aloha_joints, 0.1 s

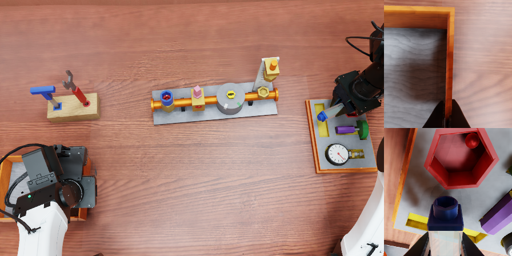R joints -14 129 102 -74 -14 49, 384 -312 63, -11 28 -95, -91 -41 -2, 22. L joints 21 66 29 -35 5 20, 210 311 56, 32 1 -95, -1 -100 -2, 4. Camera 37 41 896, 35 1 -94, -3 -100 -2
[0.360, 1.147, 0.500, -0.606, 0.095, 0.355, 0.04, -0.242, 2.243, 1.785, -1.298, -0.245, 0.854, 0.22]

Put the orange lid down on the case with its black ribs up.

[0.360, 1.147, 0.500, -0.606, 0.095, 0.355, 0.00, -0.198, 2.225, 1.783, -1.303, -0.176, 0.651, 0.00]
